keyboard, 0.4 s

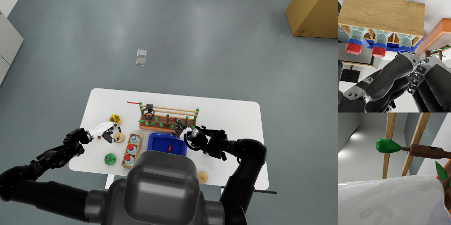R 51 1022 465, -39 6 92, 15 99 0, 17, tips -36 136 188, -37 176 197, -41 131 146, -61 134 136, -82 139 129. L -241 1010 365, 83 53 -15, 10 13 99, 34, tips 52 109 186, 56 179 197, 56 125 144, 76 130 135, 97 134 126. Camera 1180, 1 90 44, 100 -2 0

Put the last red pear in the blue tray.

R> a24 f6 s64 k15 e12 j21 x17 L> z5
